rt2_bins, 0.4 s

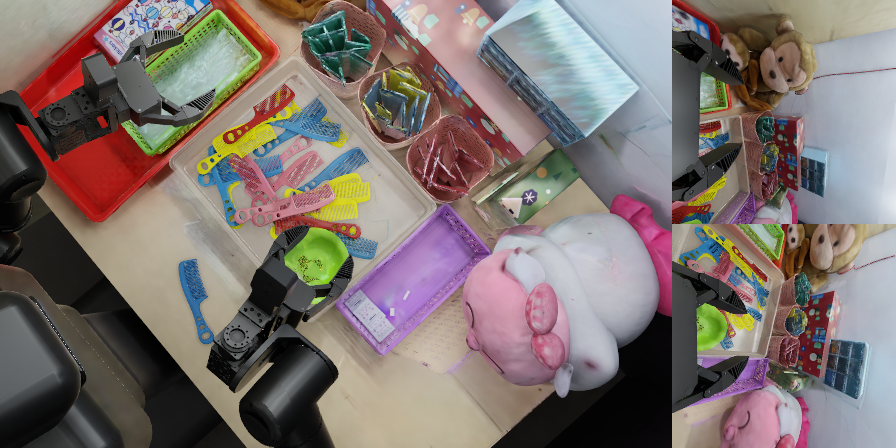R 425 -111 211, 82 14 -56, 24 -97 10, 73. L 469 221 226, 94 -17 -29, -17 -98 1, 94. Camera 400 -159 1262, 5 6 -100, 76 -66 0

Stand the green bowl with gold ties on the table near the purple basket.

0 110 153 116 109 158 123 87 128 128 128 128 128 128 0
